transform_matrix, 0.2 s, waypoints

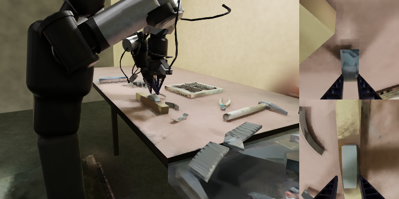R 363 -43 76, 0 1 -100, -100 6 0, 33. L 446 67 30, 28 -23 -93, 64 77 0, 22. Camera -108 -840 328, 47 83 -30, 87 -49 0
right matrix: -0.064 -0.998 0.004 0.363 -0.998 0.064 0.008 -0.043 -0.008 -0.003 -1.000 0.076; gripper: 0.033
left matrix: -0.712 0.644 0.280 0.446 0.600 0.765 -0.232 0.067 -0.363 0.003 -0.932 0.030; gripper: 0.022

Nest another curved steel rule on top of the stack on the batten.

right matrix: -0.090 -0.996 0.004 0.373 -0.996 0.090 0.009 -0.061 -0.009 -0.003 -1.000 0.081; gripper: 0.034
left matrix: -0.643 0.719 0.263 0.442 0.668 0.695 -0.267 0.055 -0.375 0.004 -0.927 0.049; gripper: 0.000
